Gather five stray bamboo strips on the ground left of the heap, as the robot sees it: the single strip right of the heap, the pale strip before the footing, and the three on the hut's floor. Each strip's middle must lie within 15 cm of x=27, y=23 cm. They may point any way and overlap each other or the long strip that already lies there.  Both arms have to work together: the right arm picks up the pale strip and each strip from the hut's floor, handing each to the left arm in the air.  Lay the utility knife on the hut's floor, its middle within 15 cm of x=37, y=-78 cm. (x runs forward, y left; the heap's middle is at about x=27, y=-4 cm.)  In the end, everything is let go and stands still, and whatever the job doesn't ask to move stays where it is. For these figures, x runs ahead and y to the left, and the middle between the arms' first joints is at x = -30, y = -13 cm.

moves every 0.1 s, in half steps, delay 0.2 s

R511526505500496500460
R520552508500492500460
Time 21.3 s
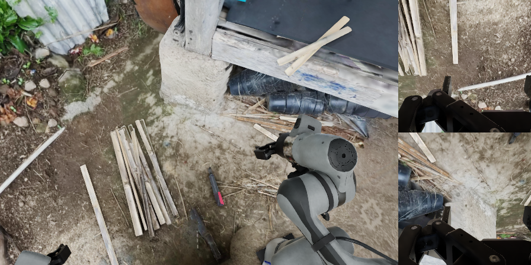C566 R554717340478587543412502452088e611675199 L392722254479589541412502453088e473676128

R539596516502486501461
R545618521504482502472
R551630523504482502482
R550626525502482501492
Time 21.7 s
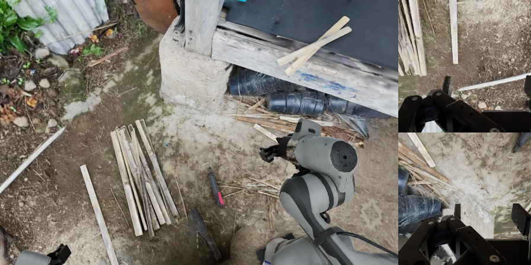C566 R560731341475587542416502445060e612675201 L392722254479589541412502453088e473676128

R550624525502482501500
R552624526502480501500
R548626524504480502500
R546624524504482502500e552460641
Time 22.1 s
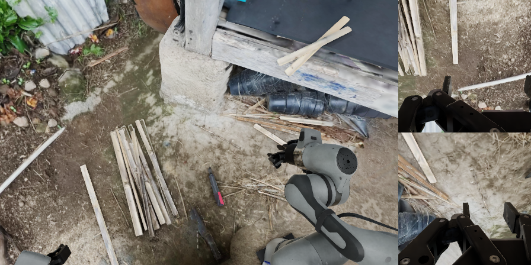C566 R570757345469587539424502434046e614668211 L392722254479589541412502453088e473676128

R548624526504482502500e560476657
R550626530502480501500
R559620551502482501500e569518672
R566622571502484501500e576544670
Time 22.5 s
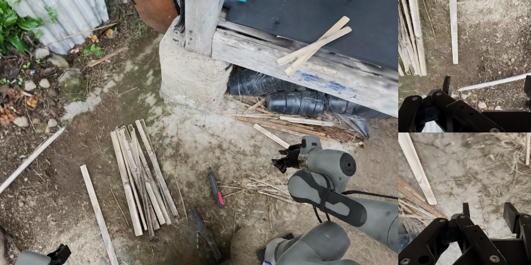C566 R579782349463586536434503425046e622660236 L392722254479589541412502453088e473676128

R576608603501488498500e570558666
R583600628499492497500e559568659
R571576625e543562631
R554554605e527552596
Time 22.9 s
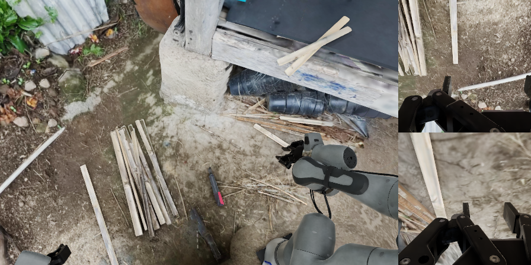C566 R589797361460585534439503421046e632665260 L392722254479589541412502453088e473676128

R525522549
R505500504
R500498489
hold
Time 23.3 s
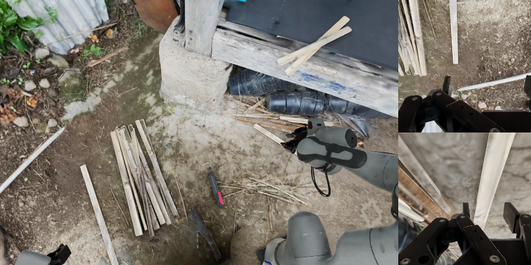C566 R597806378460586533441503419046e638674277 L392722254479589541412502453088e473676128

hold
hold
hold
hold
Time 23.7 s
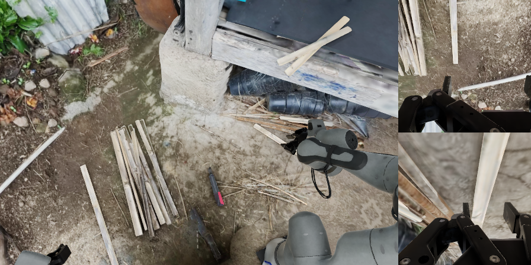C566 R597806377460586533441503419046e638673276 L392722254479589541412502453088e473676128

hold
R500506500
R499512502500502500500
R501514503
R498514504502502501500
R500514504
R499514502
R498514504
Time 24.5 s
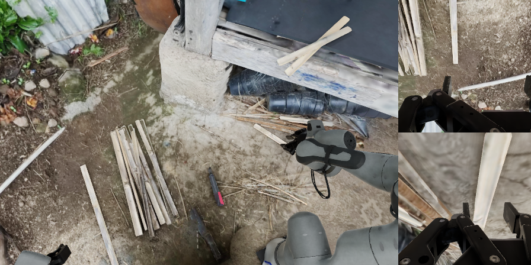C566 R597808377461586533440503420046e638674278 L392722254479589541412502453088e473676128

R499516502
R499516502
R499514502
R502510501
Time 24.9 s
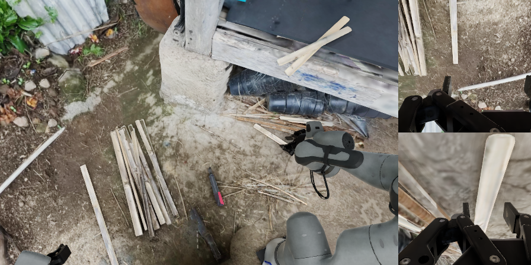C566 R597811377461586533440503420046e639676280 L392722254479589541412502453088e473676128

R500510500
R499512502
R499512502
R499514502
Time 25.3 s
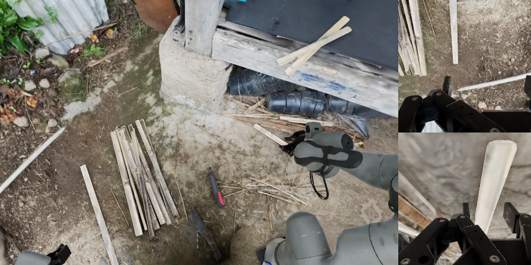C566 R597813377461586534439503420046e639677281 L392722254479589541412502453088e473676128

R500500500
hold
hold
hold
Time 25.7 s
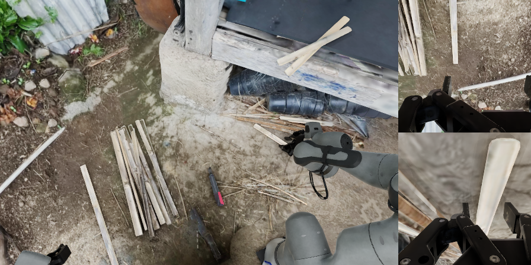C566 R597813378461586534439504420047e639677282 L392722254479589541412502453088e473676128

hold
R500500500500500500460 L500500500500500500473
R500502500500500500460 L500500500500500500473
R500502500500500500460 L516502518497510501476
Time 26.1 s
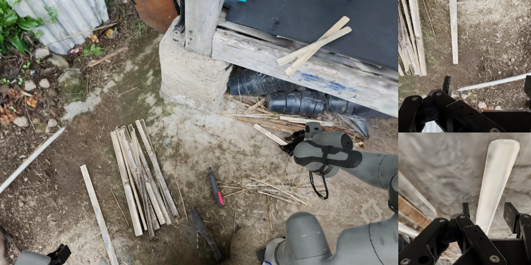C566 R597813378461586534440503420045e639677282 L392722254479589541412502453086e473676128

R501500498500500500467 L531504535497520503485
R496472490500500500476 L557510565495534502494
R491446479500500500477 L568510580492544503500
R475432435498502499477 L578512589492548503500
